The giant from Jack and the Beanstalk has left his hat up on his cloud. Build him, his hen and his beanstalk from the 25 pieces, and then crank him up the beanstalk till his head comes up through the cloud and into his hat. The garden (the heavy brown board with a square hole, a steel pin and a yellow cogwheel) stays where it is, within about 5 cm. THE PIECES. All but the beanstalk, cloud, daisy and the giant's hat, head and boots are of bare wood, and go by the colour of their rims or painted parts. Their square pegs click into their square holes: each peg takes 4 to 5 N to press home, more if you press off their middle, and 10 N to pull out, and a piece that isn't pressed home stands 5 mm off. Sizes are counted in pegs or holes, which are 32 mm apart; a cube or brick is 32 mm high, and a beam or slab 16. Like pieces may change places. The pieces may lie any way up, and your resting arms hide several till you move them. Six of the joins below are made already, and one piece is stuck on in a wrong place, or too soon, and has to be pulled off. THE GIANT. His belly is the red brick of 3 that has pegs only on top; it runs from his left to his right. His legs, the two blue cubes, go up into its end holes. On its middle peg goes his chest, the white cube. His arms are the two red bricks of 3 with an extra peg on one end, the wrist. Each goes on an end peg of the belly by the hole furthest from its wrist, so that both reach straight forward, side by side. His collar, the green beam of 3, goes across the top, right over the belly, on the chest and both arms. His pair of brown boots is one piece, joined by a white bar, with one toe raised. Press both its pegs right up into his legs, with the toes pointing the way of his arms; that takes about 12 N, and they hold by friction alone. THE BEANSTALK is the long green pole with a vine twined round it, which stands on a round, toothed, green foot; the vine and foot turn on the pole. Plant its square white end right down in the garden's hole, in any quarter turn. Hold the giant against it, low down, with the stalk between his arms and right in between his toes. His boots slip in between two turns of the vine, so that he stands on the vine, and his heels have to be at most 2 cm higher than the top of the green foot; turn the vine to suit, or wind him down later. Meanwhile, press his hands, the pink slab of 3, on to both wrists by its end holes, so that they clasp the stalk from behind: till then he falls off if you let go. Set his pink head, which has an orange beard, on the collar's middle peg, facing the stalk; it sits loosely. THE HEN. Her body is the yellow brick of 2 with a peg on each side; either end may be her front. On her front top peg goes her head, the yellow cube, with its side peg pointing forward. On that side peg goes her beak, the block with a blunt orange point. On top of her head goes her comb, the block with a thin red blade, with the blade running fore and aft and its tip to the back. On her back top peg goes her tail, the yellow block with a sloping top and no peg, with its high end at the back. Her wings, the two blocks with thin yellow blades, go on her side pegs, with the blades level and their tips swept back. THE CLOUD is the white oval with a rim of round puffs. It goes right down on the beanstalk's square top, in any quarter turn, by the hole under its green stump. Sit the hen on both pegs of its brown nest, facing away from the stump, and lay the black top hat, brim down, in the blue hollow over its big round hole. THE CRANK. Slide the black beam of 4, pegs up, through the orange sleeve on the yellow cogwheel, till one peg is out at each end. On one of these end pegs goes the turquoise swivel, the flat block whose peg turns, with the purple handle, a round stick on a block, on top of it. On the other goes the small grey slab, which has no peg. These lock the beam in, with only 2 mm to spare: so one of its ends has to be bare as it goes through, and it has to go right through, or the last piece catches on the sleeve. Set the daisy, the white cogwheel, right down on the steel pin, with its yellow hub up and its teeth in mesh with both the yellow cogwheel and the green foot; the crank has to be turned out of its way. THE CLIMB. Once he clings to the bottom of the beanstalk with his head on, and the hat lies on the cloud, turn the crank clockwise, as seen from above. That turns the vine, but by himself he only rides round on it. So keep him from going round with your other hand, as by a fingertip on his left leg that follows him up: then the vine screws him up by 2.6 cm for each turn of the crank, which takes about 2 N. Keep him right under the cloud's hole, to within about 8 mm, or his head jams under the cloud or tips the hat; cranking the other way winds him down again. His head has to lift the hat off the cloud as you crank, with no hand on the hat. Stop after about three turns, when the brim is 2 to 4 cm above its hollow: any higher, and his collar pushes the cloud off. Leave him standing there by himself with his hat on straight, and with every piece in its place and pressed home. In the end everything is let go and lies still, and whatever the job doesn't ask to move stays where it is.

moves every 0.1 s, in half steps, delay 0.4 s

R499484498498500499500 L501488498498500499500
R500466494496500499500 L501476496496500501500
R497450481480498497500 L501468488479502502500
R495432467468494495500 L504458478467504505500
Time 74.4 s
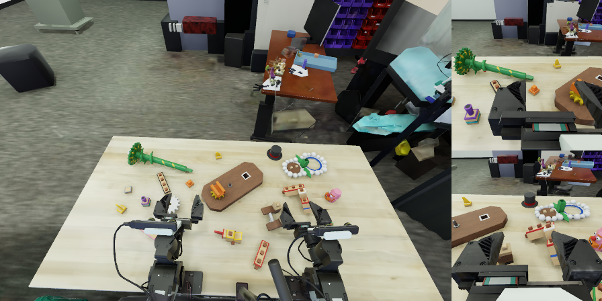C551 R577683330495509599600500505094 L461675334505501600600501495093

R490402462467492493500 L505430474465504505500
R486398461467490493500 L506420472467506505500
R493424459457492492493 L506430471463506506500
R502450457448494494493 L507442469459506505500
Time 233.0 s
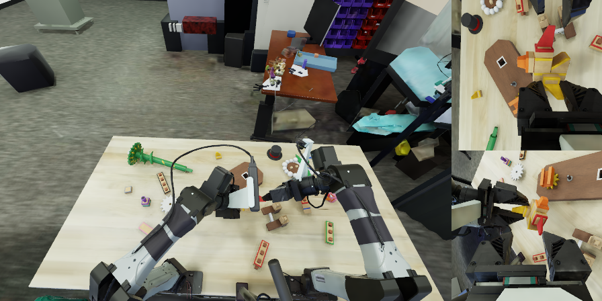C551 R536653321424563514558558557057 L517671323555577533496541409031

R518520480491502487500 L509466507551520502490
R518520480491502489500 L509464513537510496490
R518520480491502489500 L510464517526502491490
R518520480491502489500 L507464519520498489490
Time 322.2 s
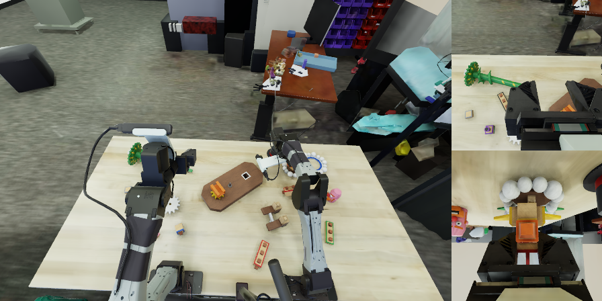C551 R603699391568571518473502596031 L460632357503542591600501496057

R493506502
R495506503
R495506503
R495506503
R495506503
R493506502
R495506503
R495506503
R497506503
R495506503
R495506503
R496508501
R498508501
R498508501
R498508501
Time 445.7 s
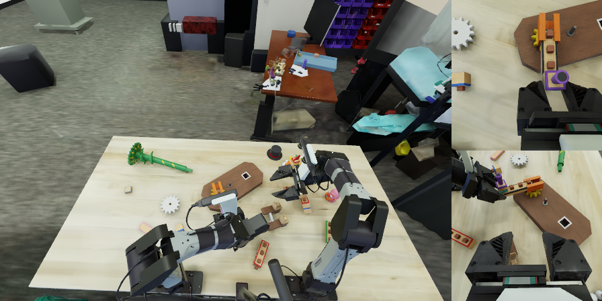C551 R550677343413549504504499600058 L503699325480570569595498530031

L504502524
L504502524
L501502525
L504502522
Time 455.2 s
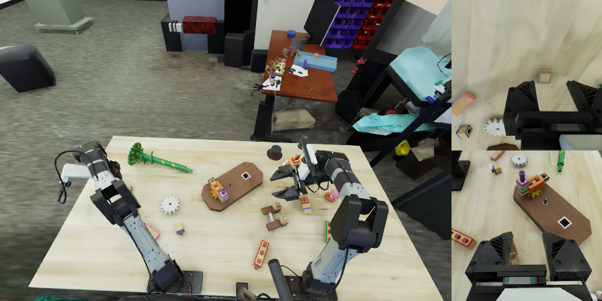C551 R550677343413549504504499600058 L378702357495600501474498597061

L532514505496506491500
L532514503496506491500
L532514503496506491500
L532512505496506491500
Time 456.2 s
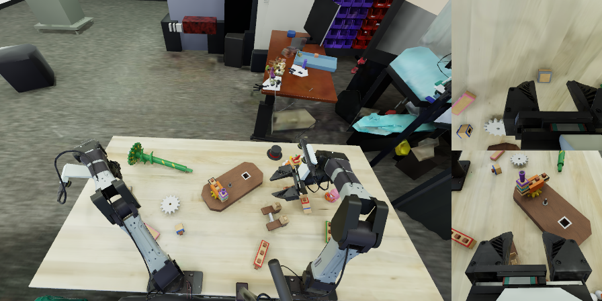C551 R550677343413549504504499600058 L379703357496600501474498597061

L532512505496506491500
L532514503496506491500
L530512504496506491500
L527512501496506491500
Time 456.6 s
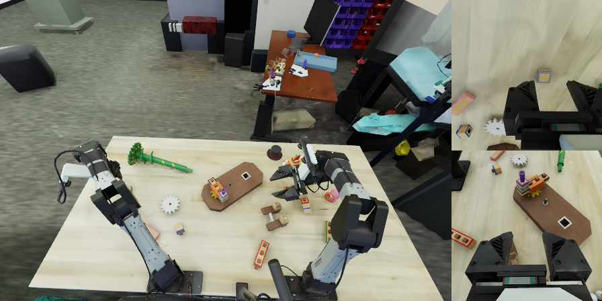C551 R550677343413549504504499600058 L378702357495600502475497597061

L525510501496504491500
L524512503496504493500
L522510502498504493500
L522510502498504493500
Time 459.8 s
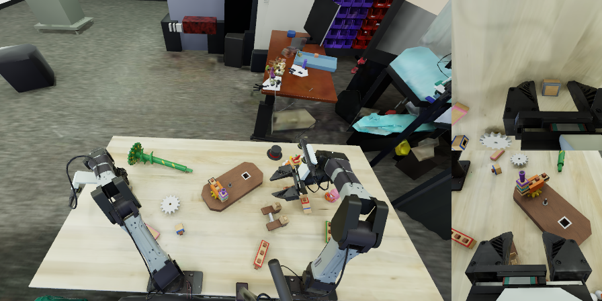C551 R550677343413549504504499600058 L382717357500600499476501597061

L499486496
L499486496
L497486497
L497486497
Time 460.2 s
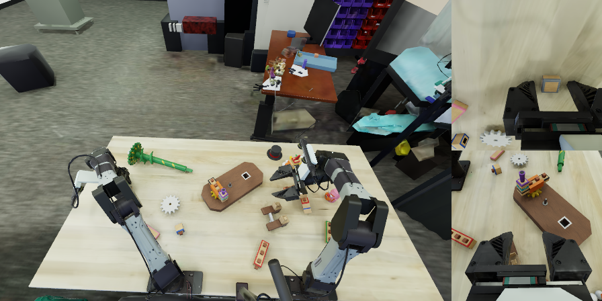C551 R550677343413549504504499600058 L383717358501600499477501597061

L497486497
L497486497
L497486497
L497486497
L497486497
L497486497
L499490498
L501494498
hold
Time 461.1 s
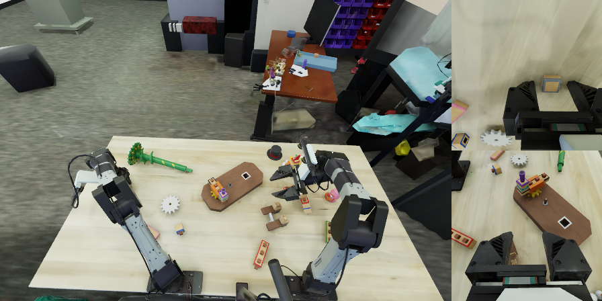C551 R550677343413549504504499600058 L383717358501600499477501597061

hold
hold
hold
hold
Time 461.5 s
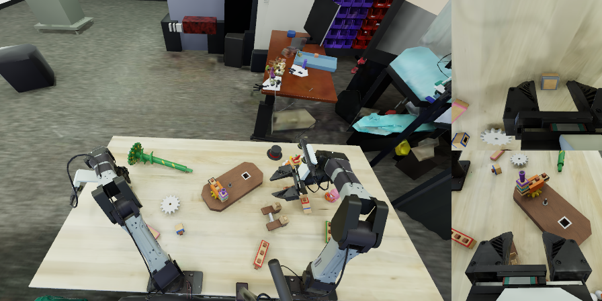C551 R550677343413549504504499600058 L383715358500600500477500597061

hold
L498500499500500500460
L498500499500500500460
L498500499499500502460
L499502502499500502470
L498502501499500502470
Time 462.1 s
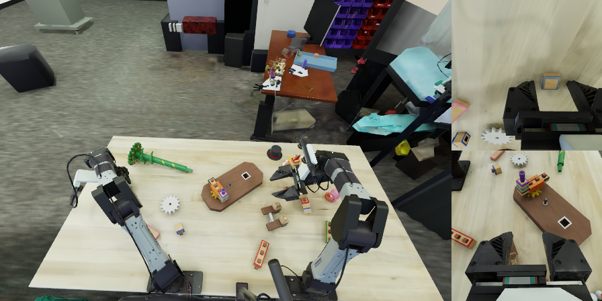C551 R550677343413549504504499600058 L383715358501600500477500597052

L498502499499500502470
hold
hold
L496500499
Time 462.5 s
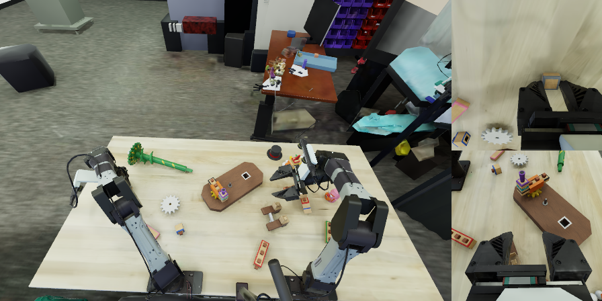C551 R550677343413549504504499600058 L384715358501600500477500597030

L496500499
L496500499
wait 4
L496502499
L496502501
L496500501
L496500501
L496500501
L496500501
L496502501
L496500501
L496500501
L496500501
L496500501
L496500501
L496500501
hold
hold
hold
L498490501
L500478500
L512452495497502497490
L526428491493506494490
L553426511497516495490
L583446530496526493490
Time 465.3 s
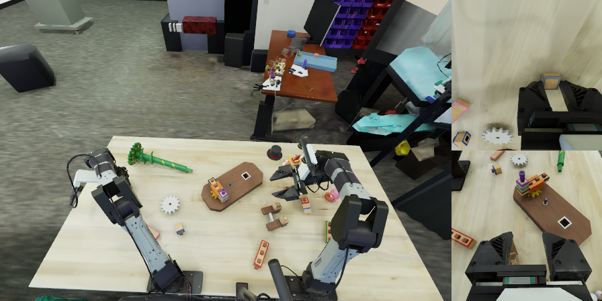C551 R550677343413549504504499600058 L383715358501600500477501597030

L628474540493540490490
L649476552494546490490
L661480547494550490490
L662476537496550491490
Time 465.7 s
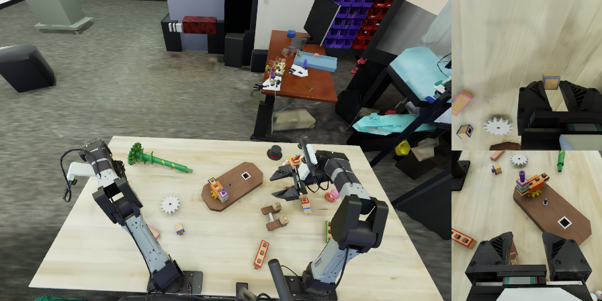C551 R550677343413549504504499600058 L384703360497600502481498598030

L659472524496550493490
L658472515496550493490
L660472507496550493490
L662476500496550493490
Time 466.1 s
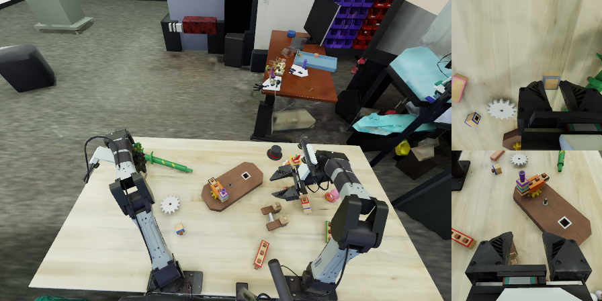C551 R550677343413549504504499600058 L406700370499600500506500600030

L662478485494550492490
L662478479494552492490
L659478468494552492490
L658478461494552492490
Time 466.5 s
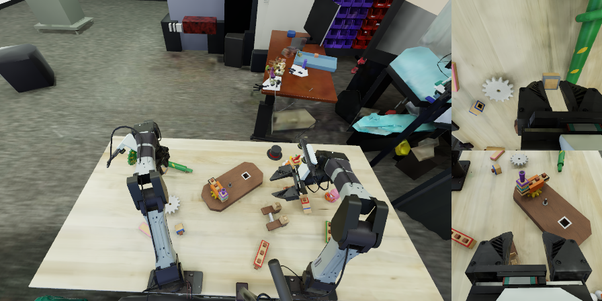C551 R550677343413549504504499600058 L431695375499600501533500594030

L656478454494552492490
L654478454498552491490
L632490452496544491490
L610500450496538493490
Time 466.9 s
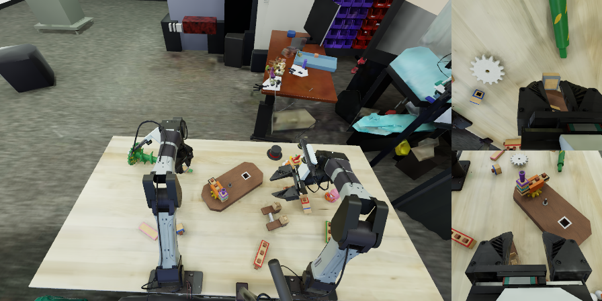C551 R550677343413549504504499600058 L457691373499600501559500581030

L568508463494524492490
L536516475493512494490
L516514488493504494490
L510510493495502495490
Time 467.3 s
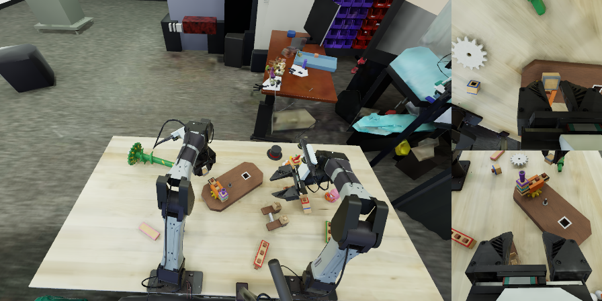C551 R550677343413549504504499600058 L481687366499600501579500561030

L511504497498500493490
L511504497498500493490
L511504497498500493490
L512504495498500493490
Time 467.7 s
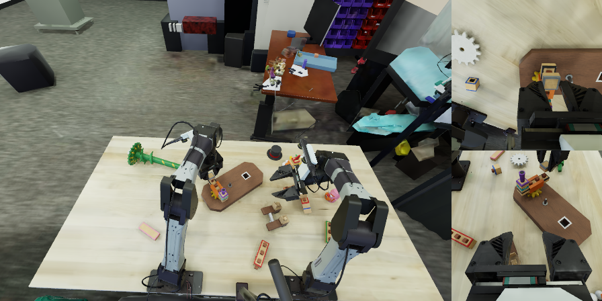C551 R550677343413549504504499600058 L486689362499600499583501555030

L512504495498500493490
L510502494497500495490
L509500496
L509500496
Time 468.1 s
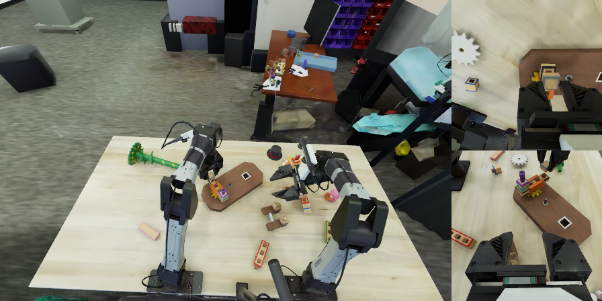C551 R550677343413549504504499600058 L486689362500600499584501555030

L509500498
L507500498
L507498498
L507500498
L509500496
L509500496
L509500498
L507500498
L507500498
L507500498
L509500498
L509500496
L507500498
L507500498
L507500498
L507504498
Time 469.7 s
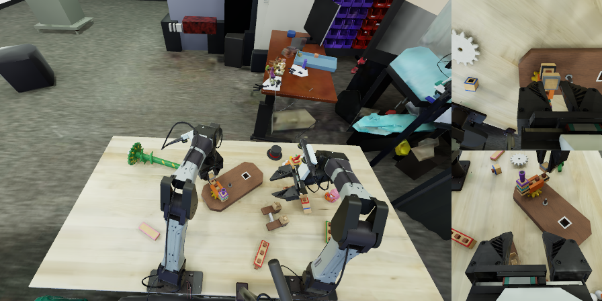C551 R550677343413549504504499600058 L486689362500600498584501555030

L505510497
L505516497501500498490
L505518497
L506512502
L505504505
L505500504
hold
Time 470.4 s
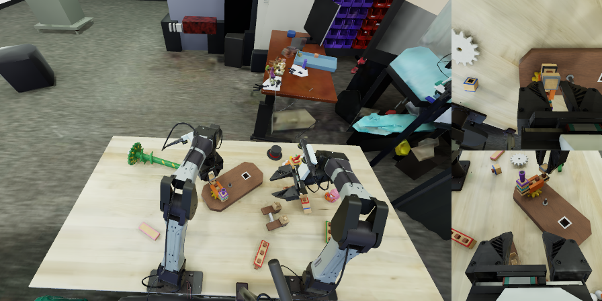C551 R550677343413549504504499600058 L486691361500600497584501555030

hold
hold
hold
hold
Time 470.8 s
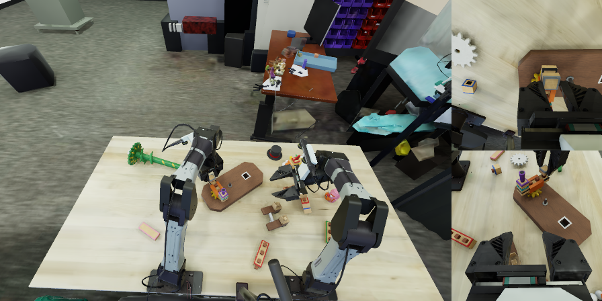C551 R550677343413549504504499600058 L487692362500600498584500555030

hold
hold
L502502499
L502502499
L504504499
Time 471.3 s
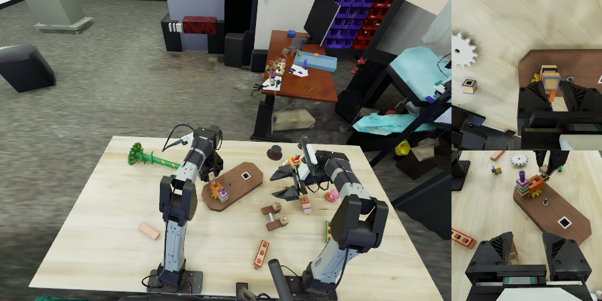C551 R550677343413549504504499600058 L487692362501600499584500555030

L504504501
L504504501
hold
hold
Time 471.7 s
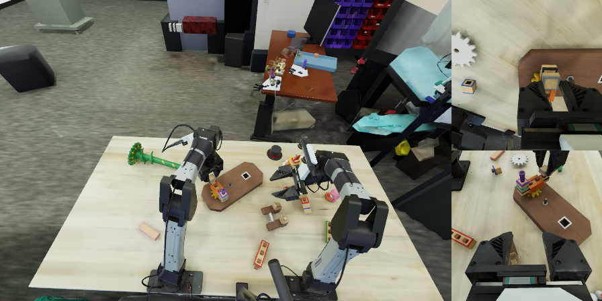C551 R550677343413549504504499600058 L487692362501600498584500555030

hold
hold
hold
hold
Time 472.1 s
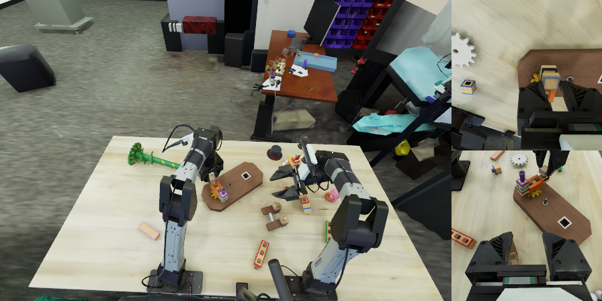C551 R550677343413549504504499600058 L487692362501600499584500555030

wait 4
L500504500
L500506500498500501490
L500506500
L500508500
L500510500
L500514500495500503490
L499516502
L499516502
L498518501495500503490
L498518501495500503490
L499518502495500503490
L499518502495500503490
L498518501495500503490
L498518501495502503490
L498518501495502503490
L498518501493500502490
L498518501495500503490
L498518501495502503490
L498518501495502503490
L498518501495502503490
L498518501495502503490
L498518501495500503490
L499518502495500503490
L498516501
L498514501
L498512501
L498512501
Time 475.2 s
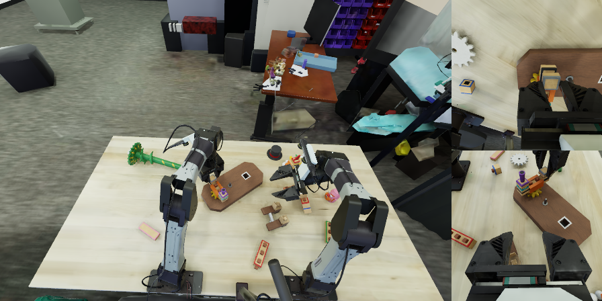C551 R550677343413549504504499600058 L488693362501600498583500555030

L498512501
L498512499
L499512502
L498512501
L498512501
L498512501
L498510501
L498510501
L498510501
L500498500
L500484500500500500490
L500478500
L501476498
L502482499501500498490
L502488499
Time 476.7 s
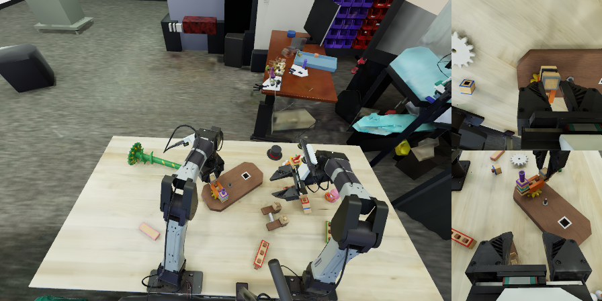C551 R550677343413549504504499600058 L488693362501600498583501555030

L500496494
L498498491
L498498491
L498498491
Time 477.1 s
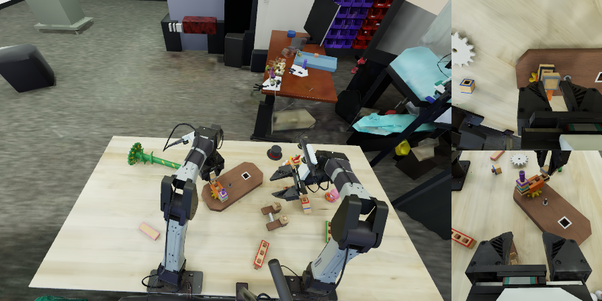C551 R550677343413549504504499600058 L488691363501600499583499555030

L499496496
L499494496
L499494496
L499494496
L501492498
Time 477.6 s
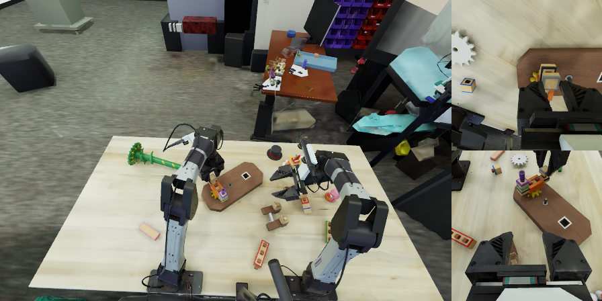C551 R550677343413549504504499600058 L488692362501600498583500555030

L501492498
L501492498
L501492498
L499492498
L499492498
L499494498
L499494498
L499492498
L498492499
L498492499
L498492499
L500492500
L500492500
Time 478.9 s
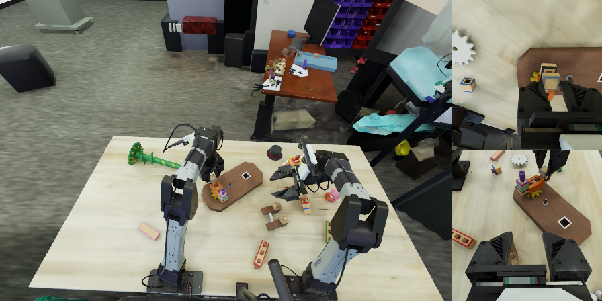C551 R550677343413549504504499600058 L488692361501600497583501555030

L498492499
L498492499
L498492499
L498492499
L500492500
L500494500
L499498502
L499500502500500500490
L501502504
L501500504
L501500504
L501500504
L501500504
L501500504
L501500504
L501500504
L501500504
L501500504
L501500504
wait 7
L501500504
hold
hold
L500504500
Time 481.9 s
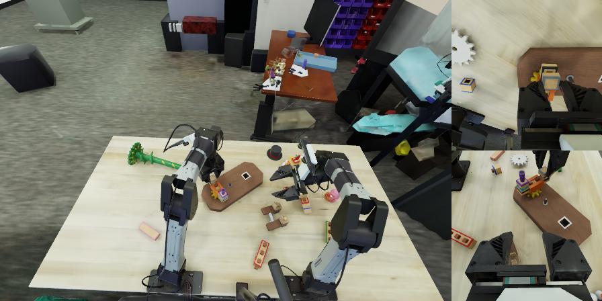C551 R550677343413549504504499600058 L488692361501600497583501555030

L499506498
L499506498
L499508496
L499508496
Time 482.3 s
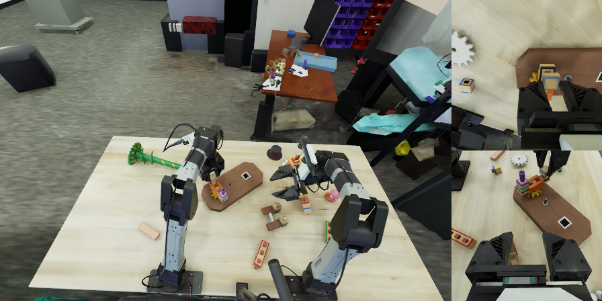C551 R550677343413549504504499600058 L488692362502600498583500555030

L499508496
L499508496
L499508496
L499508498
L499508498
L499508498
L499508496
L499508496
L499508496
L499508498
L499508498
L499508498
L499506496
L499504496
L499504496
L499504498
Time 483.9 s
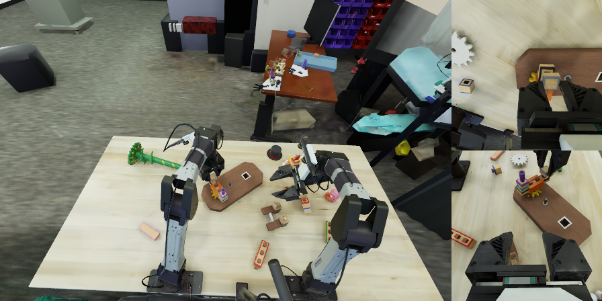C551 R550677343413549504504499600058 L488692362502600498583499555030

L499504498
L499504498
L499504496
L499504496
L499504496
L499504496
L499504496
L499504496
L497504495
L497504495
L497504495
L497504495
L499504496
L500504494
L499504496
L497504495
L497504495
L499504496
L500504494
L500504494
L499504496
L497504495
L497504495
L499504496
L500504494
L499504496
L499504496
L499504496
L499504496
L497504495
L497504495
L499504496
L499504496
L499504496
L499504496
L499504496
L499504496
L497504495
L499504496
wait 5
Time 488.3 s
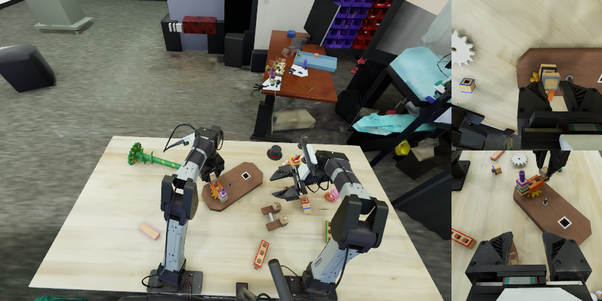C551 R550677343413549504504499600058 L488693362501600497583500555030

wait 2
L500500500
L500502500498500499490
L499504502
L499506502
L501506502
L501510502498500501490
L501512502
L501514502
L501516502496500501490
L501516502
L501516502
L501516502
L501516502
L501514502
L499514502
L499514502
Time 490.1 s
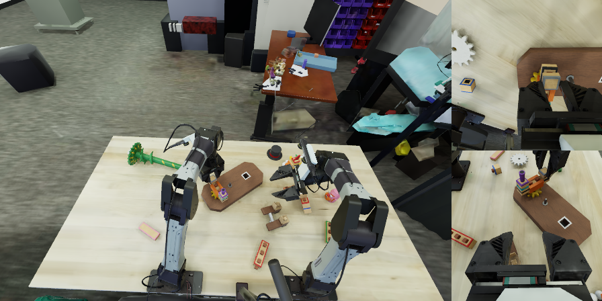C551 R550677343413549504504499600058 L488693361501600496584501555030

L499516502
L501514502
L501514502
L500502500
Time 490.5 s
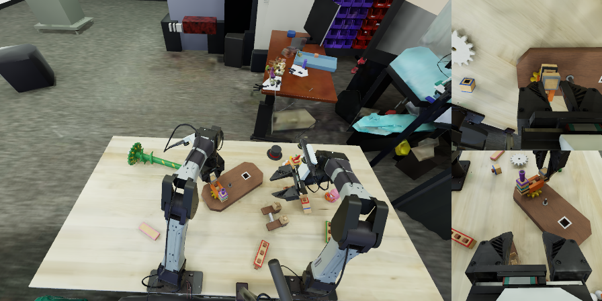C551 R550677343413549504504499600058 L488693362501600496584501555030

L500488500500500500490
L498484499
L499480498
L500478506504500499490
L502478515509502498490
L503480518509502498490
L501486513509502498490
